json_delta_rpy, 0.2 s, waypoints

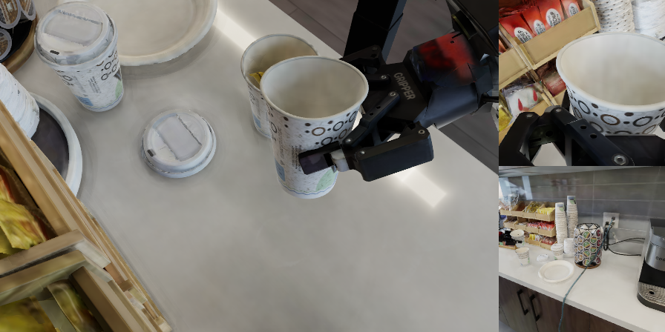R 707 204 156, 76 -58 -31, -65 -68 -34, 76. Camera 914 318 553, -35 -29 -89, -63 77 0

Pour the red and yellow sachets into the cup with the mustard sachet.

{"arm": {"position": {"x": 9.4, "y": 9.2, "z": -55.6}, "rotation": {"roll": -13.8, "pitch": 13.7, "yaw": -2.7}, "grip": 0.87}}
